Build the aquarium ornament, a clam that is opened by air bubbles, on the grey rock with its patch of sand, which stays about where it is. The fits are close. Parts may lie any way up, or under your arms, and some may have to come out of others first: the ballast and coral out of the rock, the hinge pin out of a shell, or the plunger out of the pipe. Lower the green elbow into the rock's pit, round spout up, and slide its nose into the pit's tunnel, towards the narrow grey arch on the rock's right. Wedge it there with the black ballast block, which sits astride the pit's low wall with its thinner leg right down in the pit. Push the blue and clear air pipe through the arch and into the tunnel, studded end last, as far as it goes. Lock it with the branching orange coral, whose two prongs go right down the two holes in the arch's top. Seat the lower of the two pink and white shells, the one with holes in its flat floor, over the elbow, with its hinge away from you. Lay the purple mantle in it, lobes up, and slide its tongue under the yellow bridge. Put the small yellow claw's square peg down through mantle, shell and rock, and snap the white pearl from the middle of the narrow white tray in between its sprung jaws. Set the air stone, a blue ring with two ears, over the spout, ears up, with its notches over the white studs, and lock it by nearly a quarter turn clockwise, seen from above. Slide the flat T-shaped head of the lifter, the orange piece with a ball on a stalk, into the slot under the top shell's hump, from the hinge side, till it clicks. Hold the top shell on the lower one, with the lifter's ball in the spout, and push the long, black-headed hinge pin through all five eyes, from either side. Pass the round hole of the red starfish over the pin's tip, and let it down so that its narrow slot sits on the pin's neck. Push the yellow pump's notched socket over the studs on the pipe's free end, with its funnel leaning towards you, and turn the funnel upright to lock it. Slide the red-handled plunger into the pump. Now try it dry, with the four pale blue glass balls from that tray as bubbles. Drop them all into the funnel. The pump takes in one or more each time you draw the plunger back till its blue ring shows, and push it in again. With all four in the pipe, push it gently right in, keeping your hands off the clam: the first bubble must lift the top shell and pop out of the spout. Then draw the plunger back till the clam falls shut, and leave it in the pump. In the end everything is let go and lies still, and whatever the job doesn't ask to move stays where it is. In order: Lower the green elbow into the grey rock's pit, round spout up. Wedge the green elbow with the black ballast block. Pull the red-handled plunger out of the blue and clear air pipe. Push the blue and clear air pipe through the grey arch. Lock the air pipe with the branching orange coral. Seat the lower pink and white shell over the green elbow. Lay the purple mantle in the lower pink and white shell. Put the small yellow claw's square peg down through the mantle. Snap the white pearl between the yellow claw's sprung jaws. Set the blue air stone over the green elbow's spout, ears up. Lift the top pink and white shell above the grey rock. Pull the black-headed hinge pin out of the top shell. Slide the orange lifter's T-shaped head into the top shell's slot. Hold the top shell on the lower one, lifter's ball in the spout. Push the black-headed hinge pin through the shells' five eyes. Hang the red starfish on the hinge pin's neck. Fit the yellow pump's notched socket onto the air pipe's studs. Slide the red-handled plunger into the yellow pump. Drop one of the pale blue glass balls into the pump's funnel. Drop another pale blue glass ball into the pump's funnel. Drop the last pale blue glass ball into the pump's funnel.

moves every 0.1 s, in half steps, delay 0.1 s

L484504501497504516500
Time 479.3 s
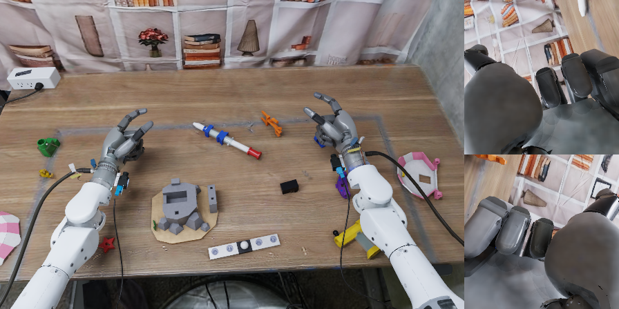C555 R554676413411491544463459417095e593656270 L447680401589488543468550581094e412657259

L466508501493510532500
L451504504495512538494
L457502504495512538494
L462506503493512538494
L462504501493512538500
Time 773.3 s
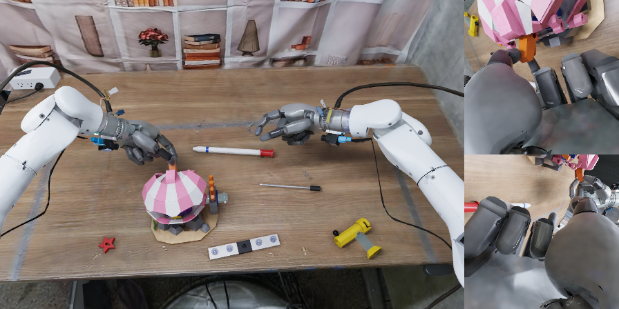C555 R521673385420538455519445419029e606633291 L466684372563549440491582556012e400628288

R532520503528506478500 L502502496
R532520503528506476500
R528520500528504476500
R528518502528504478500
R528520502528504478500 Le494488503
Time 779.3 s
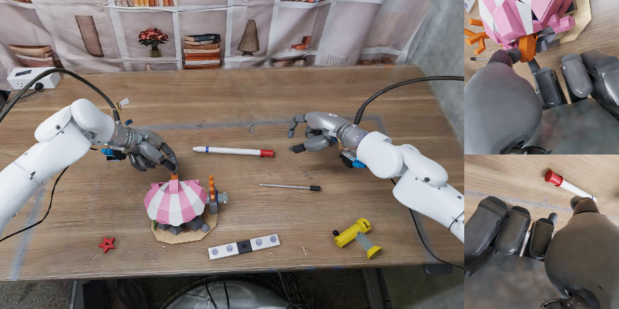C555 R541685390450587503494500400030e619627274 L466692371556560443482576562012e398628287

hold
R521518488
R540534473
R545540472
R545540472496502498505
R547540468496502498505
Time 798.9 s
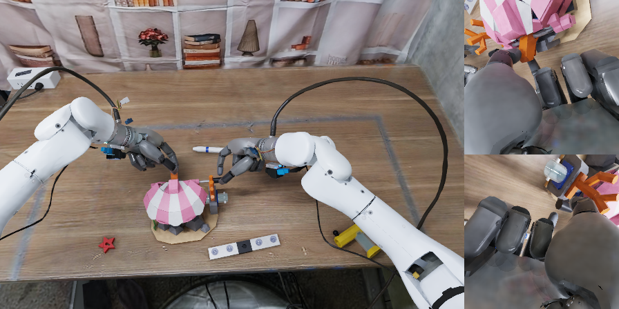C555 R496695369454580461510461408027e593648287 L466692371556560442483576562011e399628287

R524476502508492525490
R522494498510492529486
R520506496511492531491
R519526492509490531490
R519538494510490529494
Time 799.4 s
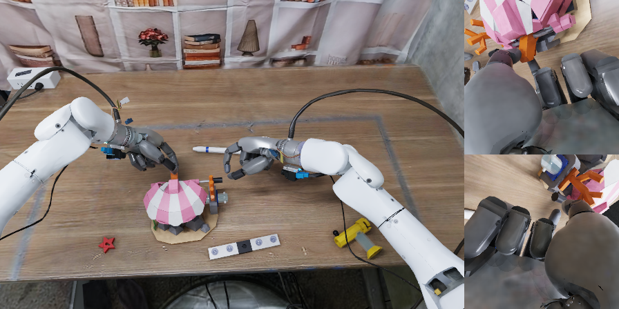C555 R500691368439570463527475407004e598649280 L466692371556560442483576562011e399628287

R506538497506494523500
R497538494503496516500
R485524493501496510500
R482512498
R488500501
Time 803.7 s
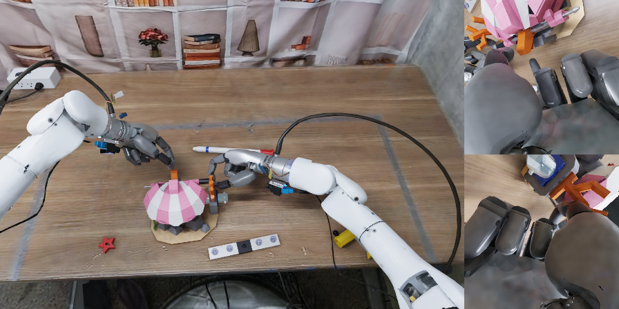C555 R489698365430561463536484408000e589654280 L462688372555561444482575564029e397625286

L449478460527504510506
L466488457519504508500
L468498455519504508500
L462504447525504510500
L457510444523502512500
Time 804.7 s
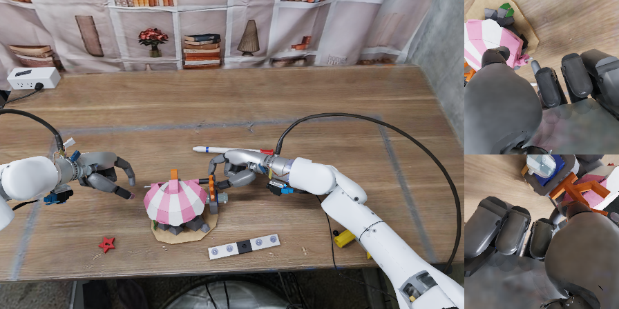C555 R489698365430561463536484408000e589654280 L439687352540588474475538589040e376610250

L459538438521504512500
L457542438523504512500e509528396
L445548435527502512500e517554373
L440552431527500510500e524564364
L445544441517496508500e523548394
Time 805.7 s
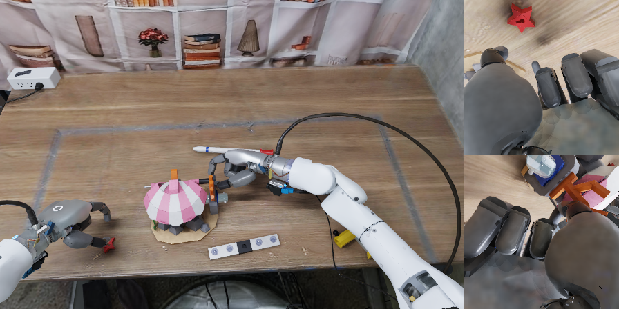C555 R489698365430561463536484408000e589654280 L424703333527596501476505597043e381617216

L489516489504498500500
L493514489504500500500
L493514487504500502500
L493514487
L493514489502500500500
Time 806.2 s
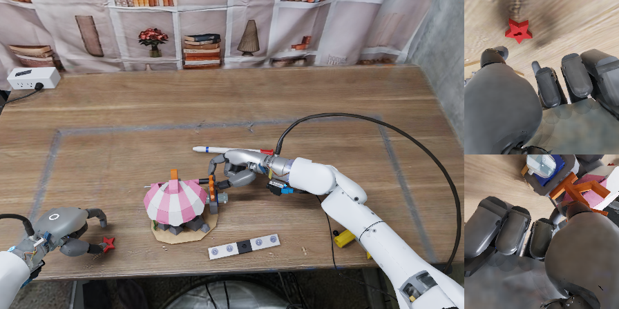C555 R489698365430561463536484408000e589654280 L422705331525597505476501597043e382620213

L493512491
L495508494
L498504498
hold
hold
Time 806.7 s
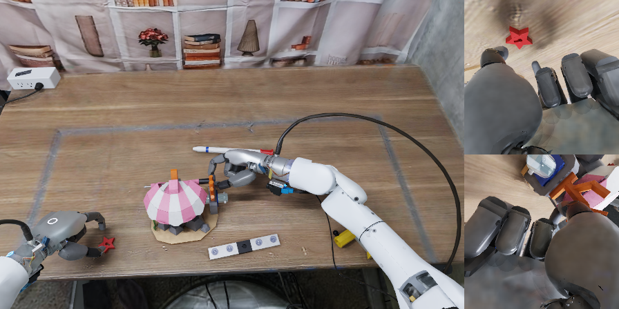C555 R489698365430561463536484408000e589654280 L421707330525597506476500597043e383620212

L504518498
L506528499
L506528497
L504522500
L504520500
L504518500
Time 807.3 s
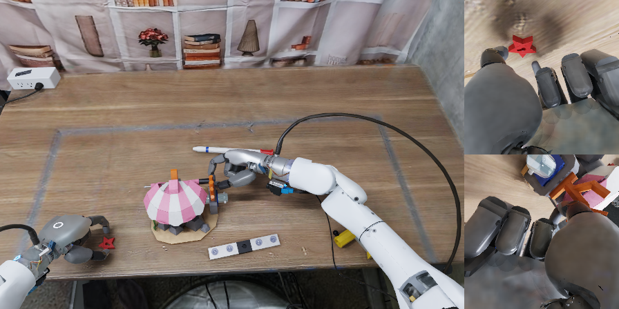C555 R489698365430561463536484408000e589654280 L423712330525597506477500597043e383622213

L502514500
L502512502
L502514502
L502514502
L502512500
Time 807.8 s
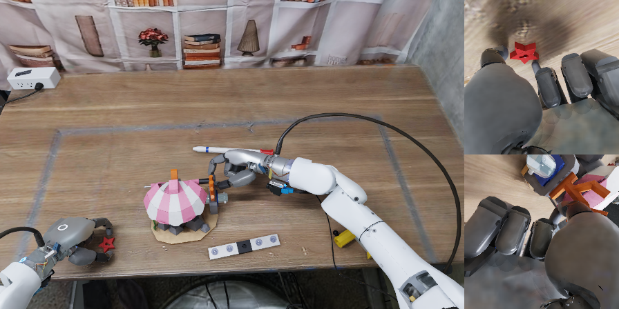C555 R489698365430561463536484408000e589654280 L424715330525597506477500597043e383624215

L500506502502500500467
L500504500502500500467
L498502498500498500490
L500502498498498500495
L500502498498500500495
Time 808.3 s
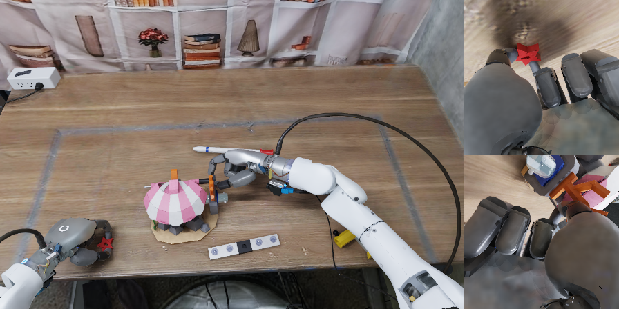C555 R489698365430561463536484408000e589654280 L424716330525596507476499597020e384625215

L500502498500500500495
L498502498500500500505
hold
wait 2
L500484502498498498500
L501466506497496494500
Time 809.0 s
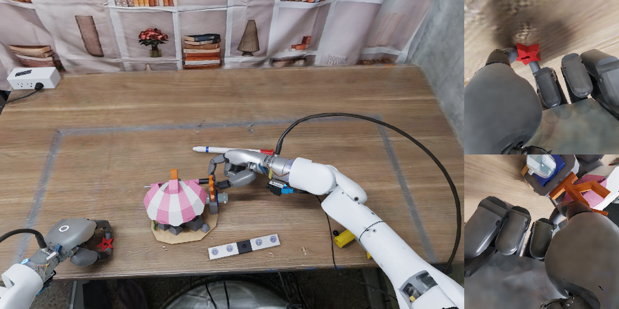C555 R489698365430561463536484408000e589654280 L424716330526596507476500597020e384625215

L509462517495492484500
L512466527494488477500
L514476529490486473500
L511480533490484471500
L513484533490482471500
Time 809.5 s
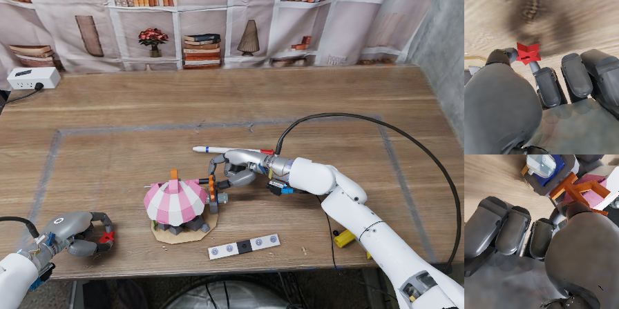C555 R489698365430561463536484408000e589654280 L426710333543590502467514594020e384626215

L513484531489482469500
L513484531489482469500
L511486533488482471500
L513486533488484471500
L513484533491484469500
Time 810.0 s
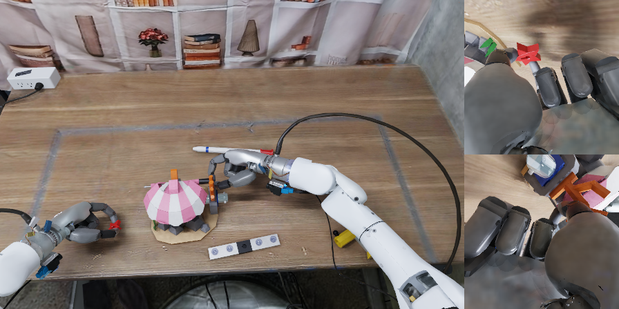C555 R489698365430561463536484408000e589654280 L429708340566575500460535585020e387633218

L511484533491482469500
L512486529489482469500
L513486531488482471500
L513486531488482471500
L515484531489482469500
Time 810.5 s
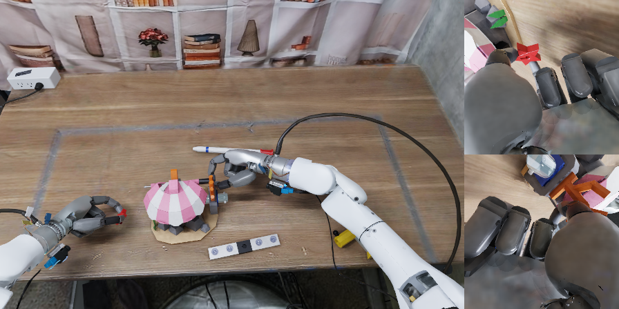C555 R489698365430561463536484408000e589654280 L433705346584554505460556573020e392640221

L513486531489482469500
L513486531489482469500
L514486529489484469500
L514484529488484471500
L511484531486482471500
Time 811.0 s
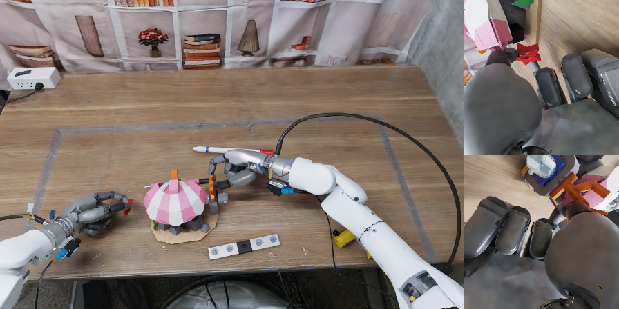C555 R489698365430561463536484408000e589654280 L436702352595529514468574559020e397647224

L511484533489482469500
L507482533488482471500
L502488522493488483500
L500486520495490486500
L502488522494488481500
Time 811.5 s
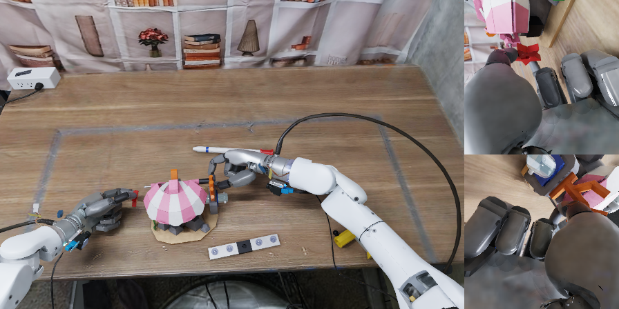C555 R489698365430561463536484408000e589654280 L440700358597509524480586547020e402652227

L504490522494488481500
L501490516497492492500
L499490514499492492500
L501488516497492488500
L505490516495490486500
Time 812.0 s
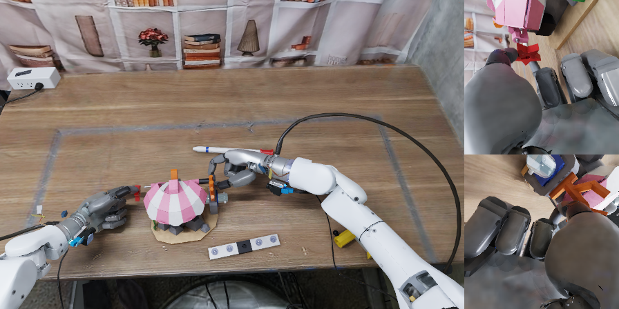C555 R489698365430561463536484408000e589654280 L441699361595498531488590541020e405655228

L500490518495490486500
L501490514497494492500
L495494510
L496494506
L498492504
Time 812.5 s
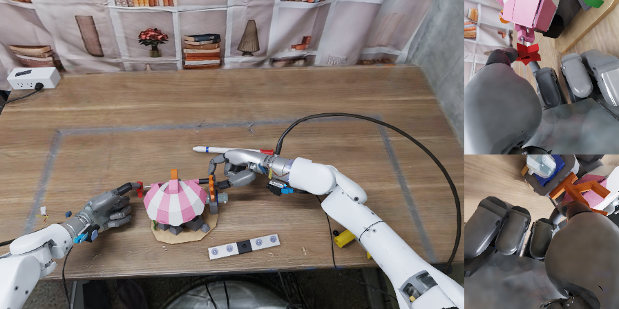C555 R489698365430561463536484408000e589654280 L442698363593492536494593537020e408657230

L498492504
L498494504
L498496504
L500496502
L500498502
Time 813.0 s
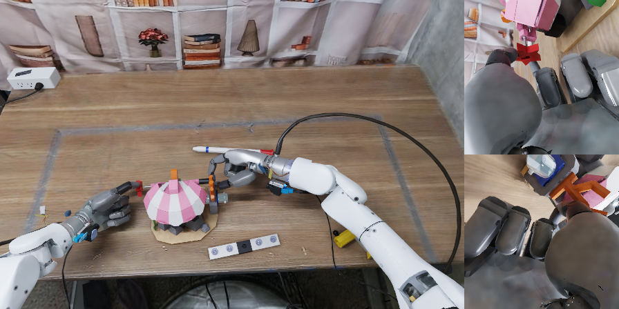C555 R489698365430561463536484408000e589654280 L442698363593492536493592538020e408657230

hold
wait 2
L504500502500500502500
L510502503498498504500
L512500501
L510498499
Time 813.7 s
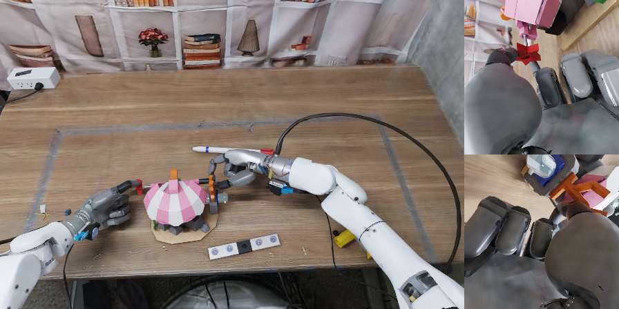C555 R489698365430561463536484408000e589654280 L442697364593494537491592537020e408658230

L504500498
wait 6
L504500500
L508500501
L512500501
L514500501
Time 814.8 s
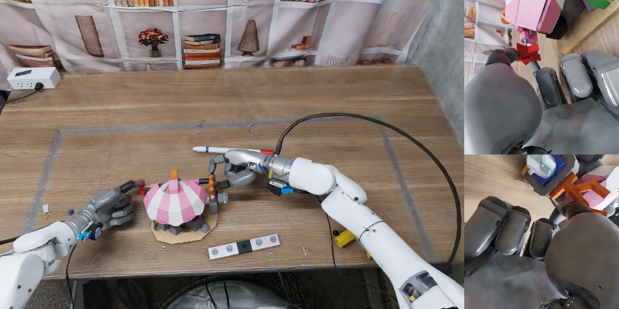C555 R489698365430561463536484408000e589654280 L444698364593494537491593537020e409658230

L514500501
L516502501
L514500503
L514500501
L508502501
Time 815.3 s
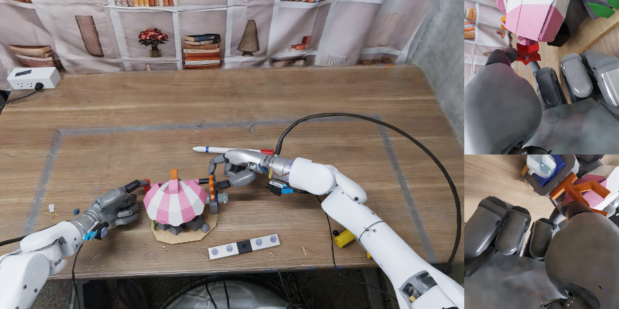C555 R489698365430561463536484408000e589654280 L447697364593494537491593537020e410659230

hold
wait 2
L500502500
L500504500
L500506498
L500508496
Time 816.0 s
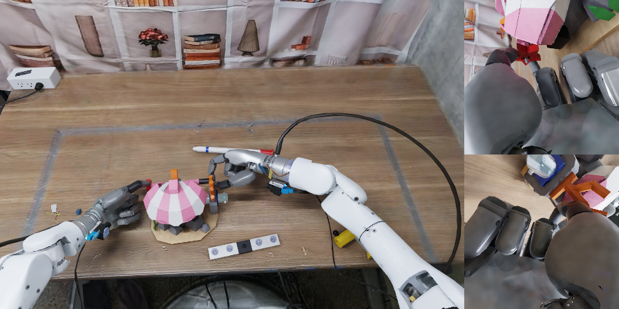C555 R489698365430561463536484408000e589654280 L448698364593494537491592537020e411659230

L500508496
L500506496
L500506498
L500506498
L500506498
L500506498
L500506498
L500506498
L500506498
L500506498
L500506498
L500506498
L500506498
L500502500
L498500500
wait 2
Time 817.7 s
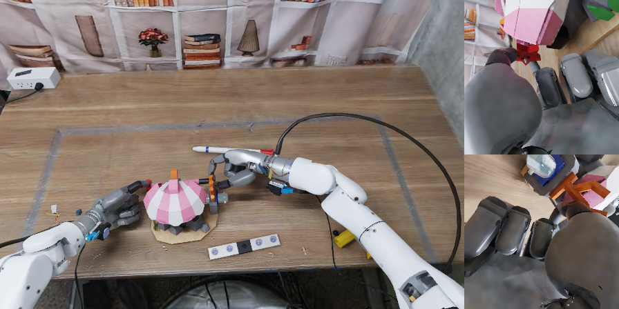C555 R489698365430561463536484408000e589654280 L448698364593493537492592537020e411659230

L498504498
L498508496
L498508496
L498504498
hold
hold
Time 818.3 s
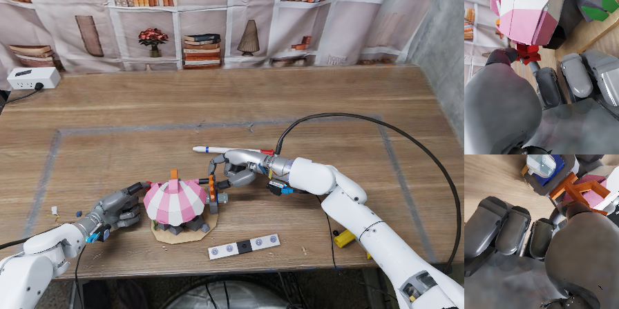C555 R489698365430561463536484408000e590654280 L448699363593494537491593537020e411659230

R520500502 L500498502500500500522
R538500505 L500498502500500500522
R564500503500506498514 L486494505500500500512
R576500498500512498506 L473490508
R550500496500508498500 L475492506
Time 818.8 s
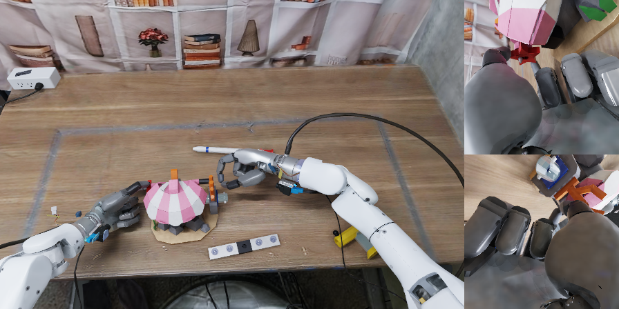C555 R497697365430561464534485407005e594653278 L447700363593494537492593536036e410659230

R547498488498512498500 L473490508
R560494481498518498507 L467488509
R568498478498520496508 L461488511
R564498473500522496510 L475490508
R567496472500524496508 L490494505
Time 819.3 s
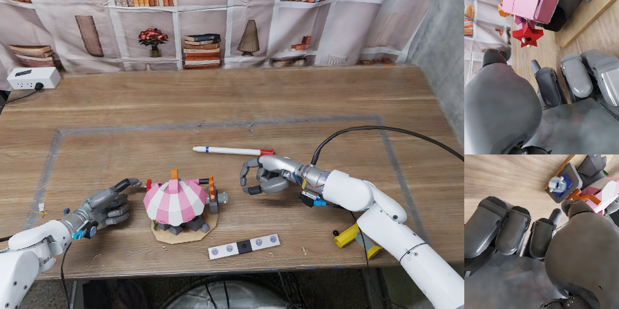C555 R511696362427563474521483404008e604649265 L440698365593494537491593536036e408657231

R571500466498524496500 L498494504
R571500466498524496509 L498494502
R573502468500524496508 L498494502
R573502468500524496500e523472422 L498494502
R573504468499524494509e517474421 L500496502
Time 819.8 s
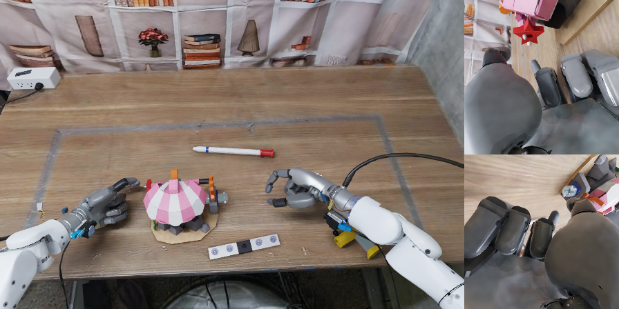C555 R527696355425565490499483401020e614642246 L439698365593494537491593536036e407657232

R575504470499524494508
R575504470498524496500
R575506470498524496509
R575508470499526494509
R573508470501526494500
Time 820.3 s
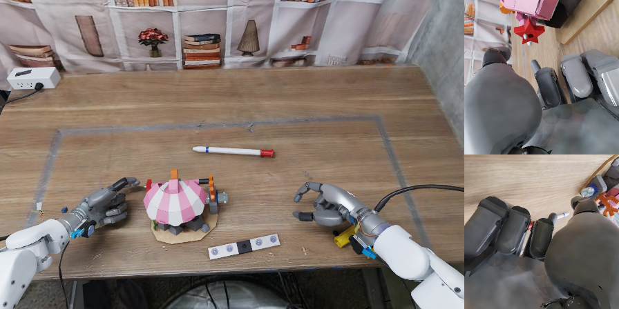C555 R547697347427568507476483405034e616636227 L439698365593494537491593536036e407657232

R571508468500524496508
R573510468498524496508
R575512470499524494500
R573512470499524494507
R571512470499524494507
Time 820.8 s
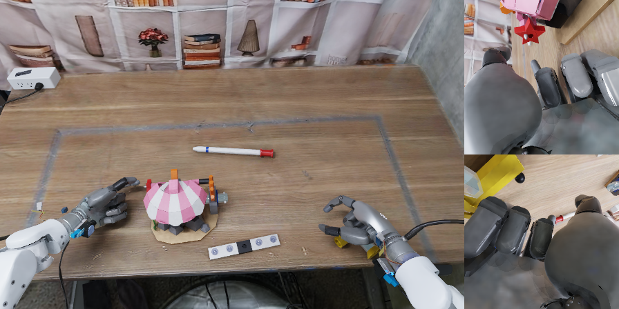C555 R562699341431570520457484411043e613631213 L439698365593494537491593536036e407657232

R571512470499524494500
R571514470498524496500
R571516470498524496500
R566516474499522494500
R544510482500514496500
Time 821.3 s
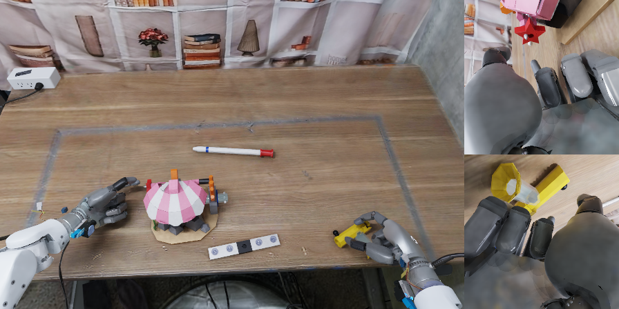C555 R579703334440572533439485422047e609628201 L439698365593494537491593536036e407657232

R533508487500510498500
R535510487500510498500
R537512487498510496500
R529510488498508496500
R525508490500508498500
